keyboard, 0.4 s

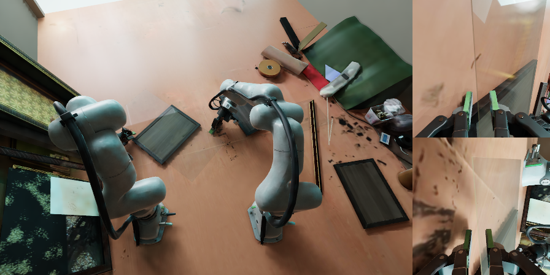R 60 1145 664, -52 49 -70, -31 -87 -38, 24. L -433 1144 633, 46 65 61, 40 -76 51, 28. Camera 1168, 2 88 48, 100 -2 0

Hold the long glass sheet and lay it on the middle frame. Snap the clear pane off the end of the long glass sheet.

R> a5 s7 L> d5 w6 x1
